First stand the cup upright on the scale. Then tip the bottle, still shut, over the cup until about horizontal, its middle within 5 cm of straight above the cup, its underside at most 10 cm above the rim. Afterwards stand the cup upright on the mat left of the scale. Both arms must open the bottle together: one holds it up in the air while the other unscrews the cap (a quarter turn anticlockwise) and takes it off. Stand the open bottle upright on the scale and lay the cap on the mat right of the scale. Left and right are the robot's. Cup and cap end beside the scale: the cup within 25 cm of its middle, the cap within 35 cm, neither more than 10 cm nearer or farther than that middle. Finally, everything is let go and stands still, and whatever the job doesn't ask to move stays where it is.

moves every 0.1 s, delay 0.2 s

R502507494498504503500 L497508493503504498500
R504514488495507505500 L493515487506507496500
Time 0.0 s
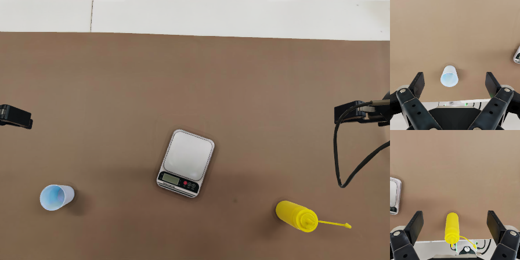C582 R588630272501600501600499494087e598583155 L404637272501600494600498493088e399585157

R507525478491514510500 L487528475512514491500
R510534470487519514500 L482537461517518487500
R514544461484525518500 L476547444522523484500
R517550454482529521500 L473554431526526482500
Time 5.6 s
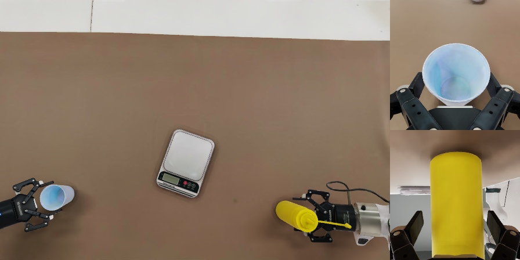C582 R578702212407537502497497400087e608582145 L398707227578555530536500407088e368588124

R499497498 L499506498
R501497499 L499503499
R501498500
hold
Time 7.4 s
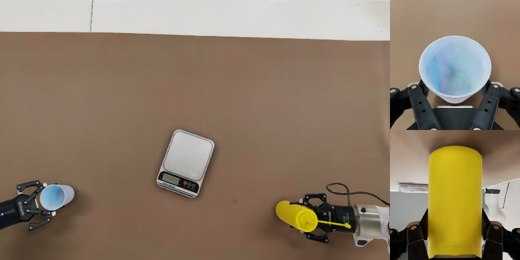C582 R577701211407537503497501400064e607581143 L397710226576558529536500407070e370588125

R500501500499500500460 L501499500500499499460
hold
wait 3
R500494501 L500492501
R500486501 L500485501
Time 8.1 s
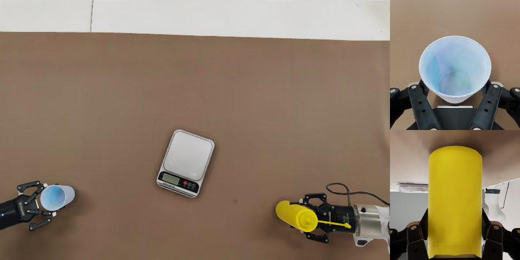C582 R577701211407537503497500400064e607581143 L398710226576557530536500407070e369588124

R494472507 L507471503
R489458512 L514459503
R476448526501498500490 L530455505500503501490
R464443538502497500490 L543456508500504501490
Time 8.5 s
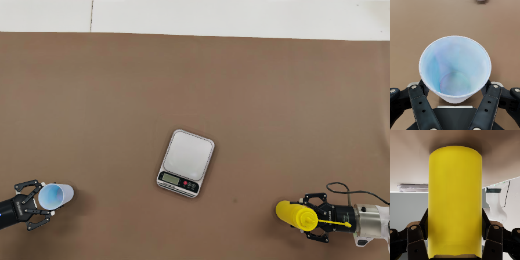C582 R577699212407537503496498400064e606581142 L399704228576556532538500408070e370589120

R452449549503495500490 L560469511499506502490
R445459556502494500490 L571483515499507503490
R442470562502494500490 L582495520498508502490
R442480566501494500490 L589504522497509502490e506484559
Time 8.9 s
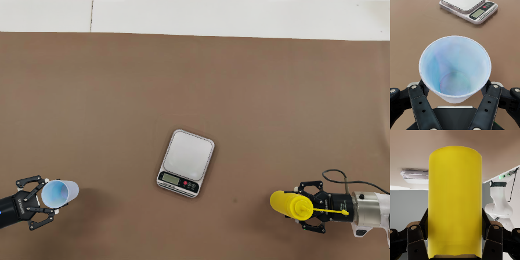C582 R565686225407537501499499400064e604581140 L413691232577555530536501407070e369590114

R443487570501494500490 L590509524497510503490e519480572
R444490574500493500490 L588513528497510504490
R444491576500493501490 L586516533498511506490
R443489578500494501490 L586517536498511506490
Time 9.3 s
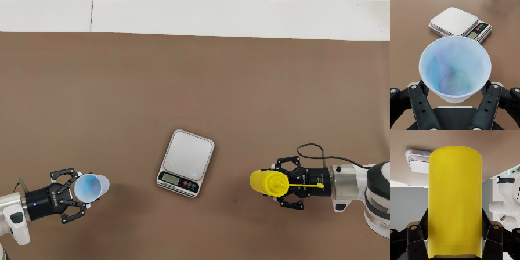C582 R547680242408538497504500400064e601582149 L439688236581553525530500405070e369589124

R442488579500494501490 L588518538499511507490
R441486578501494501490 L590519538500511507490
R444485575501494501490 L593519537500511506490
R447484573501495501490 L595519536500512505490
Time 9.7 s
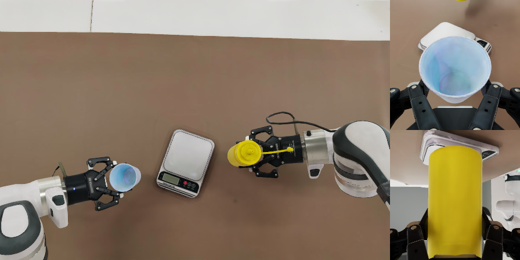C582 R532678259408538492509499400064e598587164 L460688243582553520524499403070e379585139

R457486562501495501490 L590522533501512505490
R466488553501496501490 L585527530501511504490
R481491536502497500490 L570533524500509504490
R493492522502497500490 L558537517500508503490
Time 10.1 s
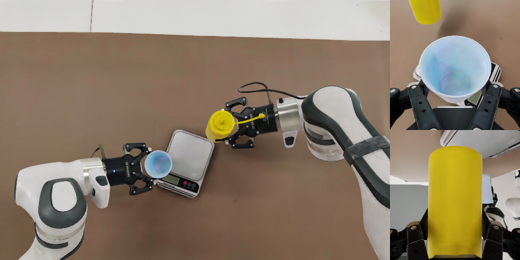C582 R516676277408537488512498401064e594595179 L483688252582555514517500401070e398584153

R500492512502498499490 L542538511500507503490
R504491506 L531536505500506502490
R504490504 L523531501500506502490
R504490504 L519525498500505501490
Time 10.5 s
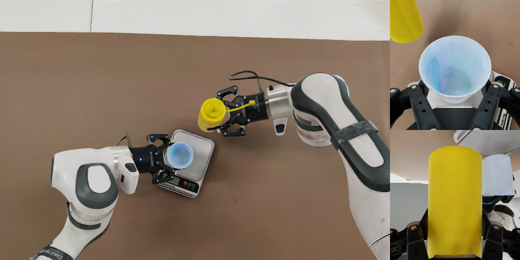C582 R511676283408536487513499401064e593600185 L496695258582557511514500401070e414587160

R504491502 L517520497500505501490
R504494500 L517516496500505500490
R503497498 L517515496500505500490
R502499497 L516515496500505500490
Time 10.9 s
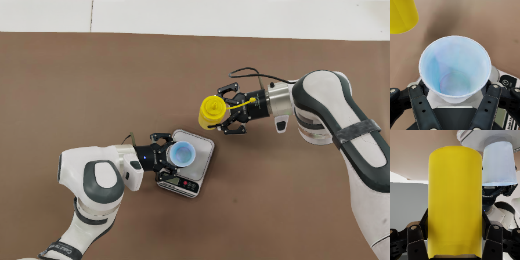C582 R512674285408538487514500401064e593600185 L497698258581557511514500401070e417589162

R501500497 L516515496500506501490
R500500498 L516515496500506501490
L514516497500505502490
L510515499500503502490
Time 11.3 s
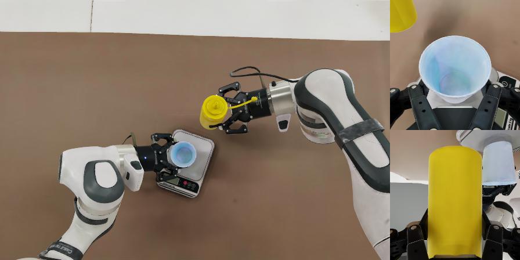C582 R513673284408538486515500401064e593600185 L499698258582556510512500401070e418589163

L505512500
L502506500
L499502499
L497502498
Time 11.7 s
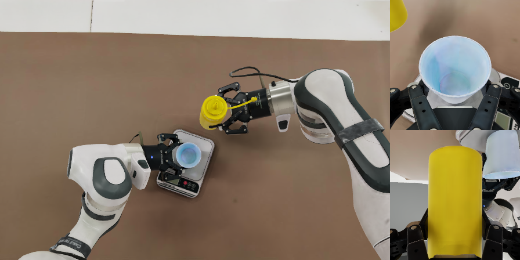C582 R512673284408537486515500401064e593600185 L502701258582557507509500400070e421591164

L497502498
L497502498
L497502498
L497502498
L497502498
L497502498
L497502498
L497502498
L497502498500499501518
L497502498500500501518
L497502498500500501518
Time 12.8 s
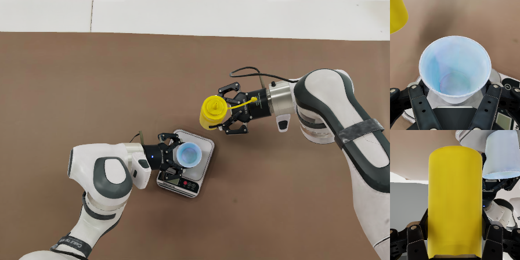C582 R512674284408537486515500401064e593600185 L502701258582557507509500400070e421591164

L498501498500500500515
L502496501
L504491503
L504490504
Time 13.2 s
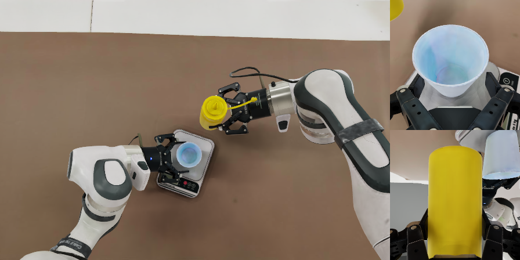C582 R512674284408537486515500401064e593600185 L500704256581559507510499400088e421591164

L504491504
L504491503
L503493502
L502496500
L501498499
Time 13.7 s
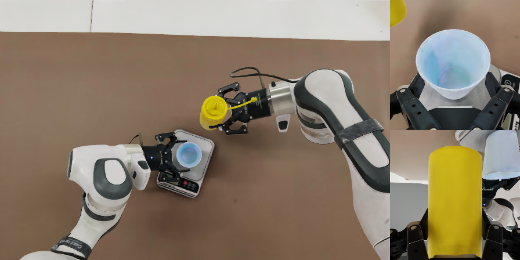C582 R512674284408537486515500401064e593600185 L501703257581558508509500400088e421591164

R498499497506500501490 L498498498
R495498494511500502490 L495497498
R491496490521500503490 L488495497
R487493486528501505490 L480493496
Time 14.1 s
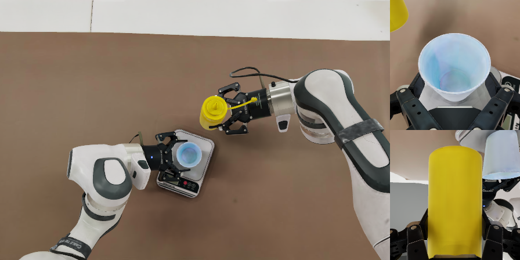C582 R512674284408538486516502401064e593599185 L501702258581558508509501400088e421591164

R483488480537502507490 L470488493
R481486474543502507490 L462484490
R481486470548502507490 L455474487
R482486468551502507490 L452466485
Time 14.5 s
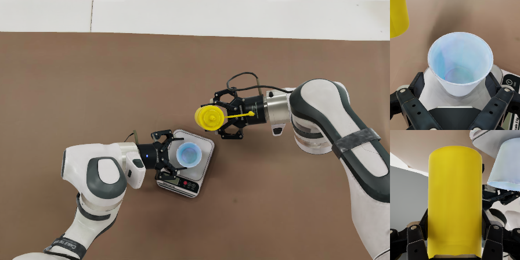C582 R508673281406534496516534407064e593596179 L496699259582557510511502401088e417589163

R483486468552503507490 L455461484
R484487469552503507490 L459459483
R485488470551503507490 L470469484
R485488471550503507490 L479479486
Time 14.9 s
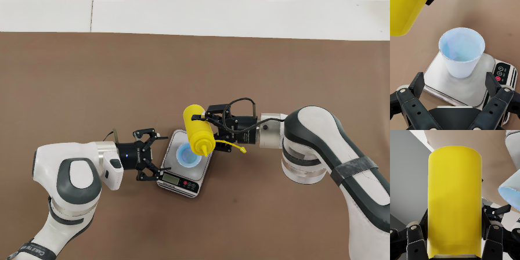C582 R501669273403523512511577437064e592590170 L484689259582557509510502401088e406586158

R487488475545503506490 L487492488
R488486478540502506490 L492501491498501503500
R491485483532502505490 L493505493498501503500
R493485487527502505490 L494506494498501503500
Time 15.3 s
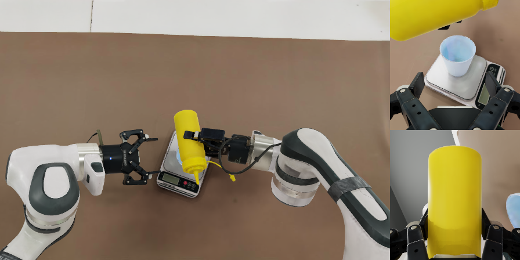C582 R496668266402511519506596474064e591588165 L480682257583555509510501401088e398584154

R496487491518502504490 L494505495498501503500
R498489494511503503490 L494505495498501503500
R500490497506503502490 L495503496
R500490498504503502490 L496502497
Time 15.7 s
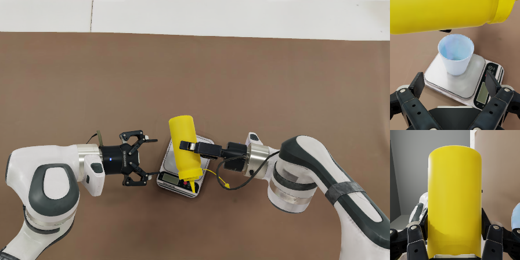C582 R493667263402503520502600498064e591588164 L479683256582556508510500400088e398584154

R500490498503502502490 L498500498
R500490498503502502490 L499499498
R500492498502502502490 L501498498
R501495498 L501498499
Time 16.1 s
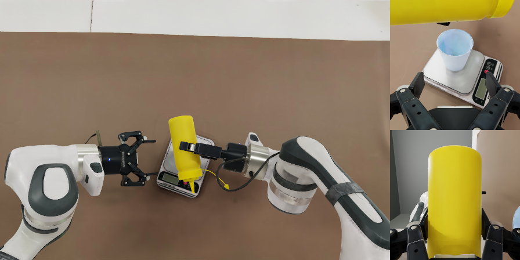C582 R493666263402502521502600500064e591587164 L478684256581558508509500400088e398584154

R501498499
hold
hold
R501501502
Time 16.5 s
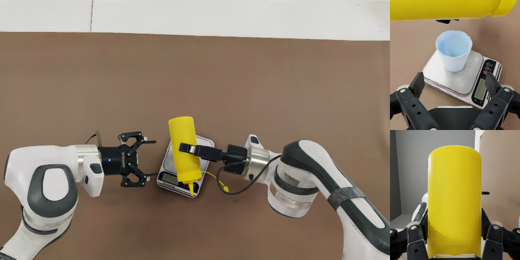C582 R493664262403500523501600502064e591587162 L478683255582557507509500400088e397584153

R501501502
R500501502
hold
hold
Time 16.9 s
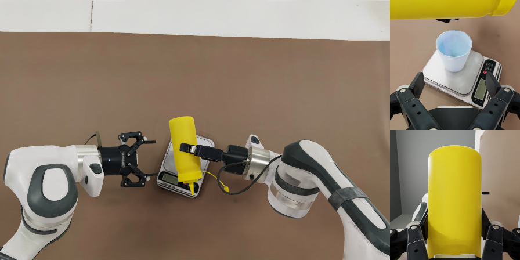C582 R494664262403500523500600502064e591587162 L478683255582557507509500400088e397584153

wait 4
R500502505494501498490
R501504508489503496490
R502506515479505493490 L509512504
R502505520471507490490 L518523508
R502503525463508487490 L533537510
R502502527458509485490 L546548513
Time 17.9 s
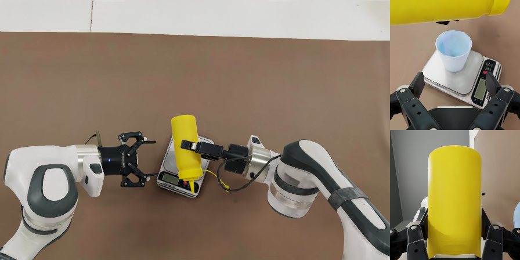C582 R495667265404507527503599486064e590587162 L479684255582557507509499400088e400584154

R503501529455510484490 L552548516
R503501529457511484490 L553544518
R503500524468509488490 L539530519503500502500
R503503528468510488490 L532519518503499501500
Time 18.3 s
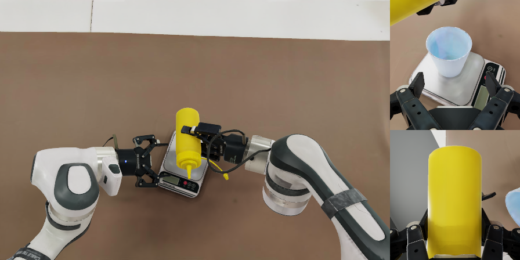C582 R496669271409532525513582444064e590586161 L490695254582557506509497400088e409586159

R503507528468510488490 L526511517503499500500
R503510528471509489490 L520505515504499499500
R502509535468510488490 L518504513503499499500
R503510538464511486490 L518505512503498499500
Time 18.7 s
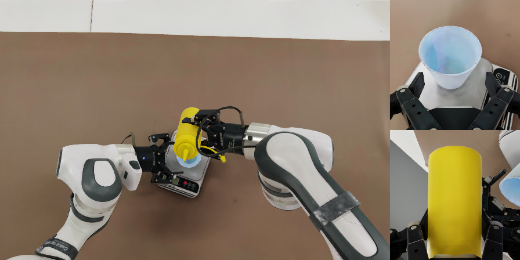C582 R497669274415549518516557420064e589587163 L497700256581559505508497400088e417589163

R502510538461511486490 L518506508503498499500
R501508539462511487490 L517507504503498499500
R501508537469510489490 L515507505503499500500
R501508534475508490490 L511507507503499500500
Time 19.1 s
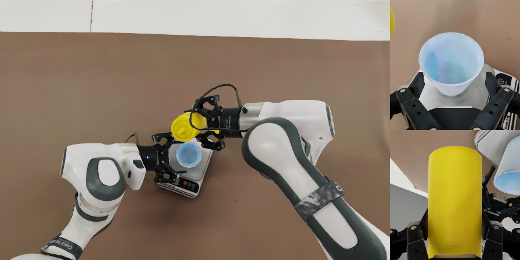C582 R499671279422562507513527405064e588591170 L499700256581558505508497400088e418590163

R500507527485505493490 L508506509503498500500
R499504520492503495490 L508506509503498500500
R499501515497502496490 L508506509503498500500
R501499511499502496490 L508506509503498500500
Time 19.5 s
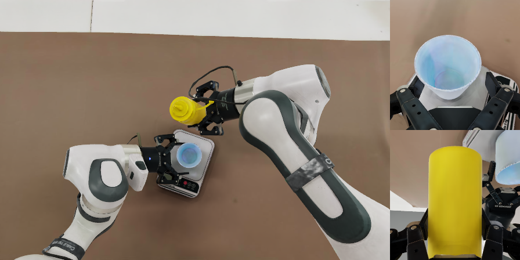C582 R499673286426567495508501400064e586597179 L500700255582558505508497400088e419590163

R502498509500501496490 L507507509503498501500
R503498509500501496490 L505506507503499501500
R502499508500501497490 L503503506
R501500507 L500500504
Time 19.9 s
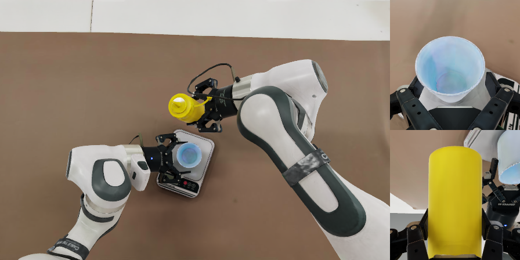C582 R499673287427568495507500400064e585598181 L502701256582557507509499400088e420590164

R500502504 L498498502
R500502502 L497497500
L498497498
L499498497
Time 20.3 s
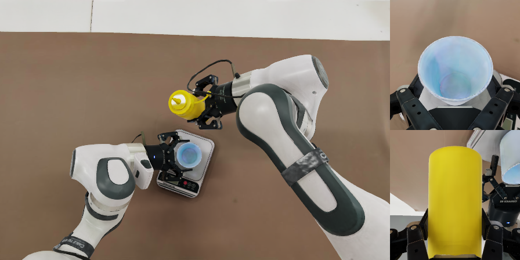C582 R499673289428570495506500400064e585599182 L502702258581558508509501400088e422591164

L500498497
L500498497
L499498497
L499498497
L499498497
L499498497
L499498497
L499498497
L499499497
L499499498
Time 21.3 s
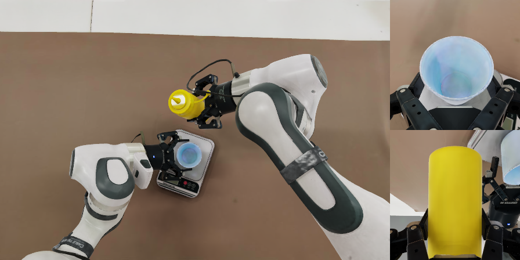C582 R499673289428570495506500400064e585599182 L502702258581558508509501400088e422591164

hold
hold
hold
hold
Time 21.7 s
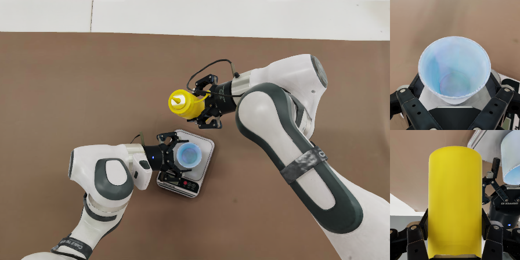C582 R499673289428570495506500400064e585599182 L502701257581557508510500400088e421591164

hold
hold
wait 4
L500501500499500500460
L500501500499500500460
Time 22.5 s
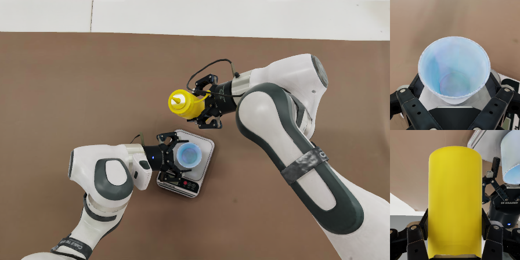C582 R499673289428570495506500400064e585599182 L502701257581557508509500400088e421591164

L500501500500500500460
L500501500500500500460
L500501501500500500460
L500501501500500500460
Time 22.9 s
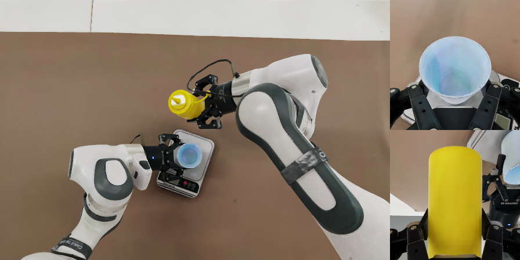C582 R499673289428570495506500400064e585599182 L502701257582557508509500400070e421591164

L500501501500500500460
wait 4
L499493500
L498486500
L486477498
L475469496
L452469490
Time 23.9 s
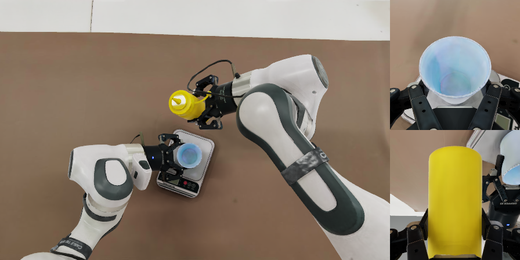C582 R499673288428570495506500400064e585599182 L502700258582557508509501400070e419590163

L433473483
L417481477
L409487472
L415494471
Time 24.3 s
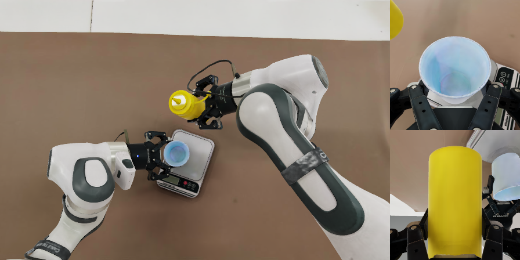C582 R499673288428570495506500400064e585599182 L486695258581558509510502401070e410587160

L423499473
L443510477
L458520482
L475529488
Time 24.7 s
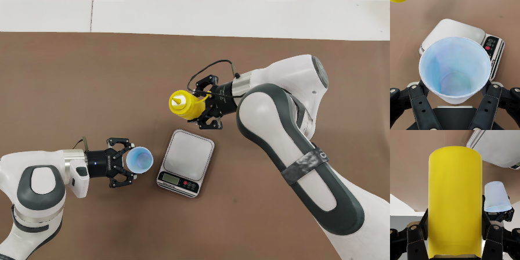C582 R499673288428570495506500400064e585599182 L461695252582557509511500401070e397584155

L485534492
L492534498
L496532503
L497525505
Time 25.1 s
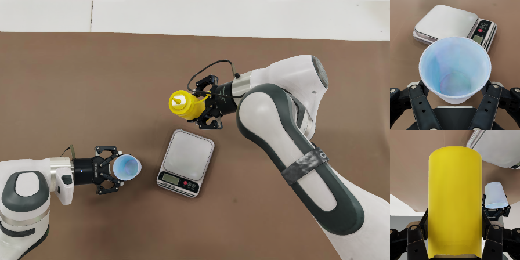C582 R499673288428570495506500400064e585599182 L454703248583556508509500400070e397585156

L498518507
L498509509
L498502510
L498502510
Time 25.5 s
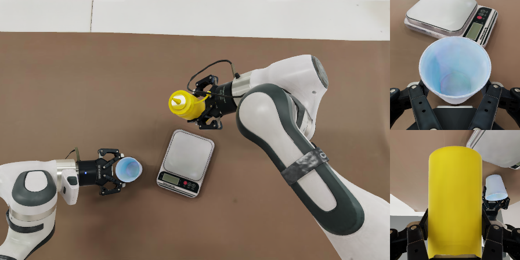C582 R499673288428570495506500400064e585599182 L454709247582557507509499400070e401586160

L498502509
L498502509
L498502509
L499502508
L499502506
L500501503
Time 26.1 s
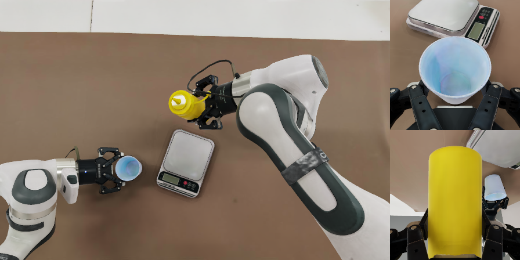C582 R499673288428570495506500400064e585599182 L454710248582557507509500400070e402586161

hold
hold
hold
hold
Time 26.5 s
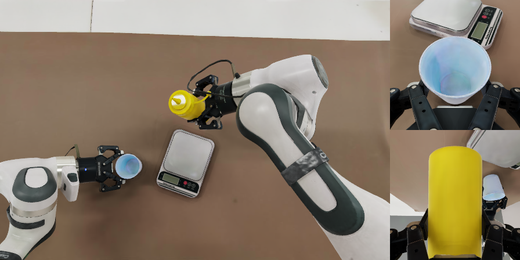C582 R499673289428570495506500400064e585599182 L454710249582557508509500400070e403586162

L500501500499500501518
L500501500499500501518
L500501500499500501518
L500501500500500501515
hold
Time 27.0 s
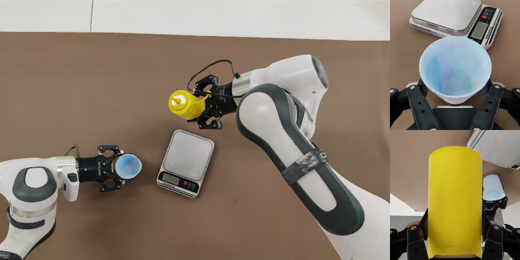C582 R499673289428570495506500400064e585599182 L454710249582557508509500400086e403586162

hold
hold
hold
hold
L500498499
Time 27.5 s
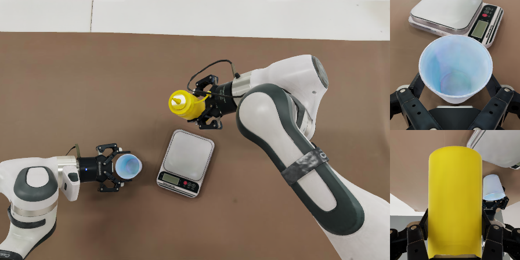C582 R499673289428570495506500400064e585599182 L454710249581558508509500400088e403586162

L500498498
L500498498
L496496498
L491493497
L482489496
L474485494
L470475493
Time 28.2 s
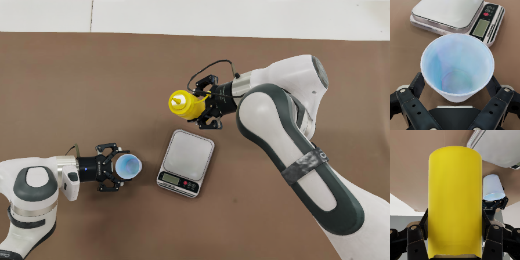C582 R499673289428570495506500400064e585599182 L453710250581558508509501400088e403586162

L470466492
L483453496499501500500
L496443501499501502500
L515435513500502507500
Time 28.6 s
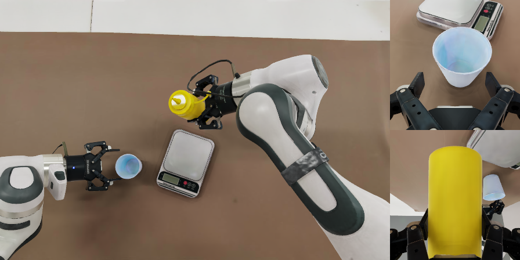C582 R499673289428570495506500400064e585599182 L445705251580560508509501400088e397585158

L529430523501502510500
L540431533501503514500
L544435539500504517500
L545441543500504519500
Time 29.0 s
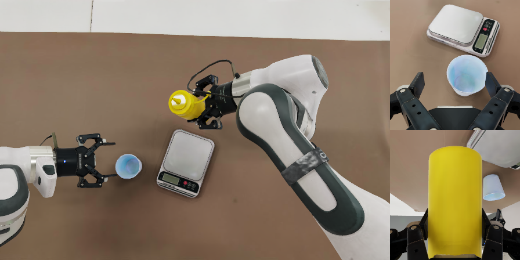C582 R499673289428570495506500400064e585599182 L450683257575566507508502400088e389583149

L545446546499504520500
L546451547498505521500
L546455549497505522500
L548458549497505523500
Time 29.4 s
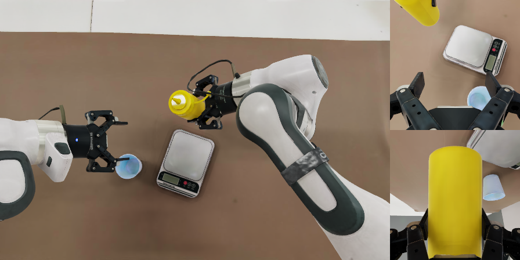C582 R499673289428570495506500400064e585599182 L465661268564576507505505400088e395584151

L551460549497505524500
L551471544498505522500
L549481540498504521500
L541503531498503518500
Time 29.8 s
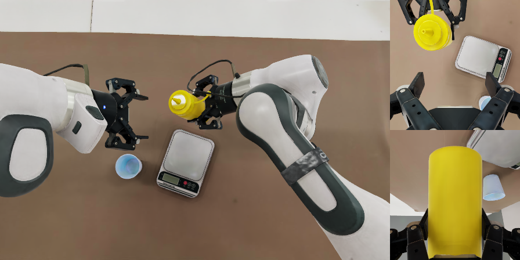C582 R499673289428570495506500400064e585599182 L478645278553585505501505400088e407587160

L532520523498502515500
L520534516499501511500e526523527
L511539509498501508500
L504536505498500506500
